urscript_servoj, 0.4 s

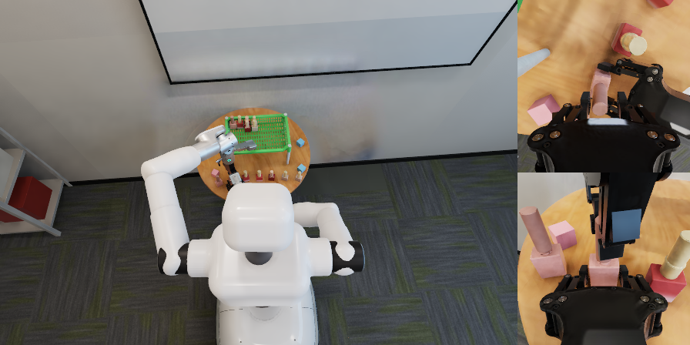R joints 46 3 -100 -66 68 -10 -47, 477 130 19, 83 36 -43, 40 -91 1, 39. L joints -90 20 119 -65 -78 59 -23, 483 132 81, -2 -2 -100, -80 -60 2, 29. Camera -194 -13 1340, 48 1 -88, -1 -100 -2
servoj([0.8032, 0.0454, -1.7460, -1.1523, 1.1810, -0.1740, -0.8160]) # right
rq_move(116) # right
servoj([-1.5707, 0.3509, 2.0688, -1.1322, -1.3554, 1.0380, -0.4032]) # left
rq_move(151) # left

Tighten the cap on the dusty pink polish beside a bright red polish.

servoj([0.7912, 0.0355, -1.7181, -1.1331, 1.1687, -0.1612, -0.8022]) # right
rq_move(119) # right
servoj([-1.5926, 0.3332, 2.1202, -1.1280, -1.3964, 1.0127, -0.3889]) # left
